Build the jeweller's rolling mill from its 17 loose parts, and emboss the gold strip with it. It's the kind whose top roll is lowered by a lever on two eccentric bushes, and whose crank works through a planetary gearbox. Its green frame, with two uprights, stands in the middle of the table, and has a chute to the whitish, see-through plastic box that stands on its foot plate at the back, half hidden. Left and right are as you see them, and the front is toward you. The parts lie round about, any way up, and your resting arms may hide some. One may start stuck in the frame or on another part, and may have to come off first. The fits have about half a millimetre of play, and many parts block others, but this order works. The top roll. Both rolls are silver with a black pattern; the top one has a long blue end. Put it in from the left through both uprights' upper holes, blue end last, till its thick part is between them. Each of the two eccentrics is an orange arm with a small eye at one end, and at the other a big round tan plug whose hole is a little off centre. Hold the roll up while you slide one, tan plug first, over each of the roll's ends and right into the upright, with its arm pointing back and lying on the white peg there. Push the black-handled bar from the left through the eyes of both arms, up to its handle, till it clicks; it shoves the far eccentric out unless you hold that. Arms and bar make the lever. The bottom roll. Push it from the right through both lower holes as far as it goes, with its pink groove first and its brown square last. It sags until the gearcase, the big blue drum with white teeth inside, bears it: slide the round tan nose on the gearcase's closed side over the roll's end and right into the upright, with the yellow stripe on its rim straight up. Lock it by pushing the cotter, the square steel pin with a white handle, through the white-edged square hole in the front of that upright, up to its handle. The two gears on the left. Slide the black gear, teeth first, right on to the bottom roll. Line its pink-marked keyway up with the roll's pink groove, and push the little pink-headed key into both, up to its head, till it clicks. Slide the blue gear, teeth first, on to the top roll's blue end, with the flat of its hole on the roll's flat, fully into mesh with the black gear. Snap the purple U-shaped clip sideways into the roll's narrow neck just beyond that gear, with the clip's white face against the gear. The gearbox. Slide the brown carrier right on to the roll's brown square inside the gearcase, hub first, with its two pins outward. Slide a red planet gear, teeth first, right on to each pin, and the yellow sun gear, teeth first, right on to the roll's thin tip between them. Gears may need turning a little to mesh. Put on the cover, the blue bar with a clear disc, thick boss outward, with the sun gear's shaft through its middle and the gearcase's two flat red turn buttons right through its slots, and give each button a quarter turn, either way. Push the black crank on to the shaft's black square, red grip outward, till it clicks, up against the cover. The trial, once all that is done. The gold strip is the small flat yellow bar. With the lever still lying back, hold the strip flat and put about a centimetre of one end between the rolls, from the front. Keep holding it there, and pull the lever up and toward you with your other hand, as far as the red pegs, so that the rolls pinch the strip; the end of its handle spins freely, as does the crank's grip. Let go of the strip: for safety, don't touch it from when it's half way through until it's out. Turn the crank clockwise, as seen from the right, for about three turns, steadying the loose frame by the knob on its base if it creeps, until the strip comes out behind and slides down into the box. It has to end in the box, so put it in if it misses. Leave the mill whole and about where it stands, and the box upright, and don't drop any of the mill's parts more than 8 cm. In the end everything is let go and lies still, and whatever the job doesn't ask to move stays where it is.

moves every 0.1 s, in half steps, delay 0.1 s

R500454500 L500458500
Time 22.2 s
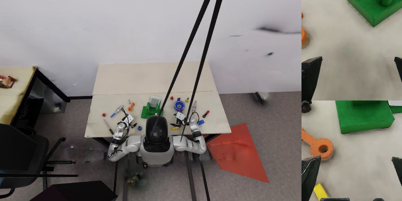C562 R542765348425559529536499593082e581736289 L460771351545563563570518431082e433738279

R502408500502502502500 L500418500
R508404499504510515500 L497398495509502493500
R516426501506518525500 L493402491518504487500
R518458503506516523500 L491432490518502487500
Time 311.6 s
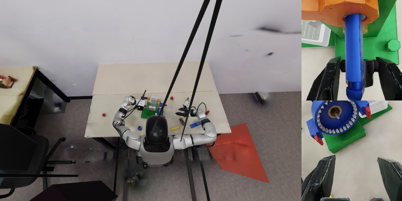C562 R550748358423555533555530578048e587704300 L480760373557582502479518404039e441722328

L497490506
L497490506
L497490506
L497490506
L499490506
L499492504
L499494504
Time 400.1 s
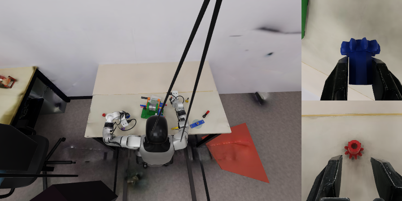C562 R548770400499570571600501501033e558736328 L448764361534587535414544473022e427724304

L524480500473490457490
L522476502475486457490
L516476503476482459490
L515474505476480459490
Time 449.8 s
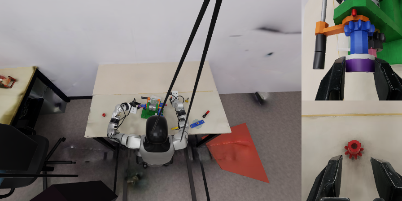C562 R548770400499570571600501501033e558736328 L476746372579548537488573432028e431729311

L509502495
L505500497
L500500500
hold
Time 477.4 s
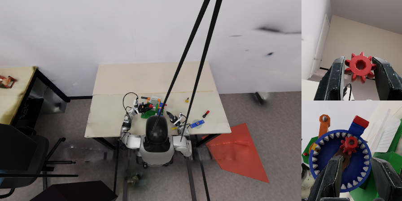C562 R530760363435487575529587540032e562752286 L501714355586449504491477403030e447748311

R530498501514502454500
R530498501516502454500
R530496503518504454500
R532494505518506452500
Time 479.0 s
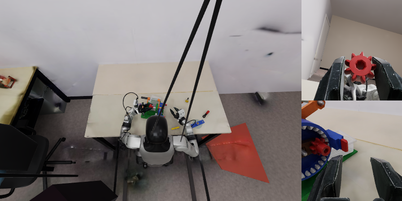C562 R541754370447511584584498554032e571747285 L501714355586449504491477403030e447748311

R504472503529514458500
R504470501529514458500
R500468498529514458500
R500468498529514458500
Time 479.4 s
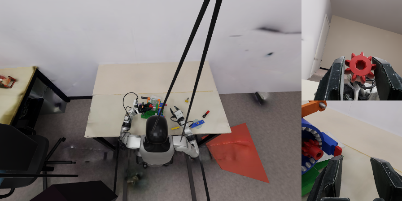C562 R541750370454508588584473547032e571746284 L501714355586449504491477403030e447748311

R497468495531514459500
R493468493531512461500
R486466487533508463500
R479464482537504464500
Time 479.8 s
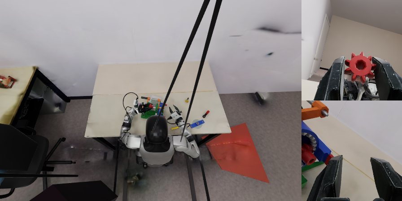C562 R539743369461501592577445533032e571746283 L501714355586449504491477403030e447748311

R469462479540498468500
R462460475542492471500
R454462472543486477500
R450462469542482479500
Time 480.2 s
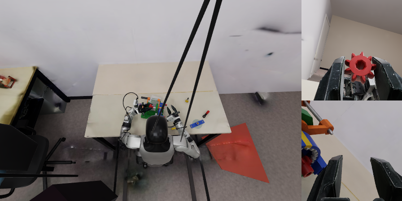C562 R533736366456486589566428521032e572746283 L501714355586449504491477403030e447748311

R447464467541478483500
R447468467541476483500
R445470466539474486500
R443472464537472486500
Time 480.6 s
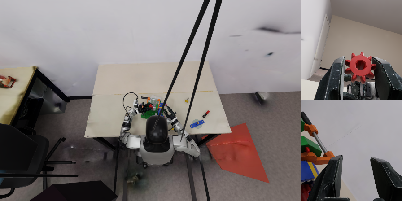C562 R524730362444472578558419512032e572746285 L501714355586449504491477403030e447748311

R447476467534474490500
R454482470528476491500
R465488478523480494500
R480494486513488496500
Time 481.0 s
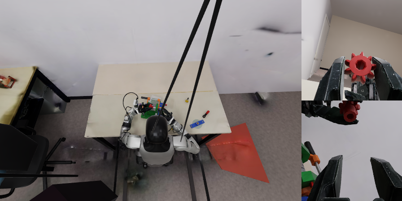C562 R513725356430461559552415504032e572746290 L501714355586449504491477403030e447748311

R486496489511492496500
R486494489511492498500
R484492489513492498500
R487494492511492498500
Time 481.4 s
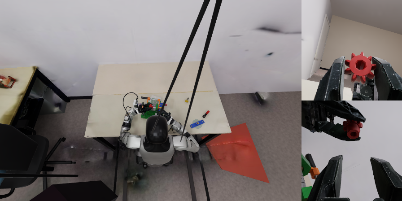C562 R510724354426458553550414503032e572746292 L501714355586449504491477403030e447748311

R489494494509492497500
R489494494509494497500
R489496494509494497500
R492498497506496499500
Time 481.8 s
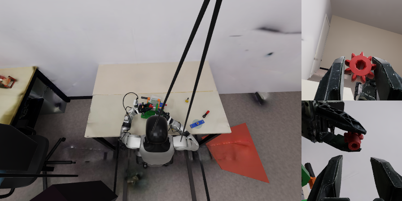C562 R507722353423457547550413501032e571746295 L501714355586449504491477403030e447748311

hold
hold
R504498503
R504498503
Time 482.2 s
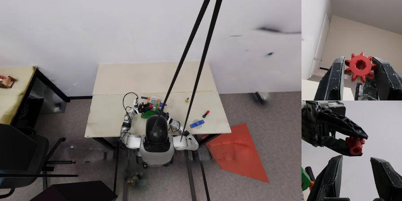C562 R506722352422456545549413501032e571746296 L501714355586449504491477403030e447748311

R504498503
R504498503
R504498503
R504498503
R504498503
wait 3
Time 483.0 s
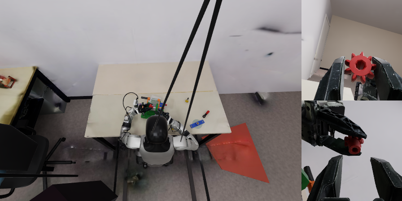C562 R507722352422456545549413500032e571747296 L501714355586449504491477403030e447748311

hold
R484490511500500498500
R470478523503498496500
R468480523
R477492514
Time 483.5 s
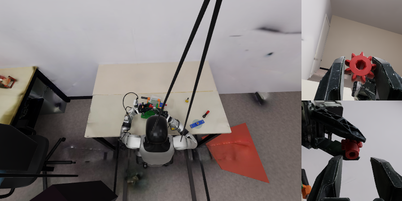C562 R503718355421455543548412497032e569747299 L501714355586449504491477403030e447748311

R484498509
R485496508
R485494508
R485494508
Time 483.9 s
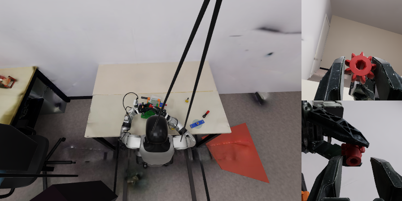C562 R501718357421456543548412498032e567748302 L501714355586449504491477403030e447748311

R489496506
R493500503498500500468
R498500502498500500468
R498500500498500500482
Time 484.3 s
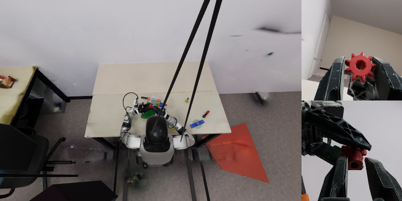C562 R500717357421457544548412499017e566748304 L501714355586449504491477403030e447748311

R498498500500500500484
R498498498500498500484
R498498498500498500484
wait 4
L500500500500500500514
L500500500500500500514
L500500500500500500511
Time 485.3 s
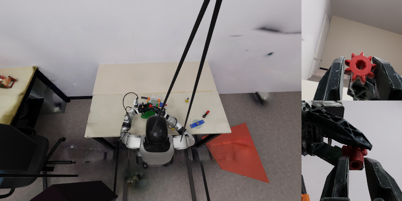C562 R500717358421457544548412499017e566748304 L501714355586449504491477403041e447748311

hold
hold
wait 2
L484510499
L470520499
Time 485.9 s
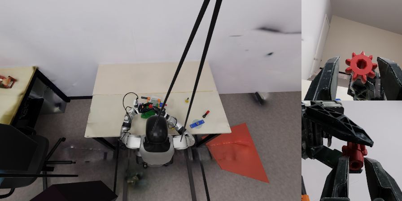C562 R499717357421457544548412499017e566748304 L501714354586449504490477403042e447747311

L461524501
L473518502
L477514502
L478514500
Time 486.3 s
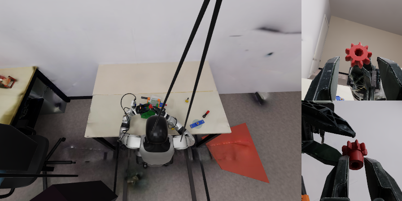C562 R499717357421457544548412499017e566748304 L496717354585448503490477403042e446747310

L477516502
L480514501
L482512501
L482512501
